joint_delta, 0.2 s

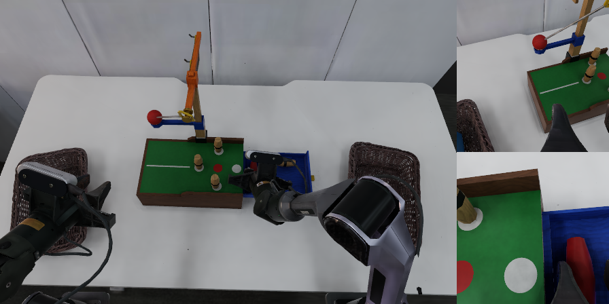R joints 44 115 -45 65 -32 -22, 360 -100 71, 71 7 -71, -5 -99 -15, 34. L joints -18 34 -30 -2 32 2, 220 232 320, 80 -27 -53, -32 -95 0, 37. Camera -20 -15 884, 48 -1 -88, -1 -100 1

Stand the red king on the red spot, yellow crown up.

R488516489477508517499 L500500500500500500501
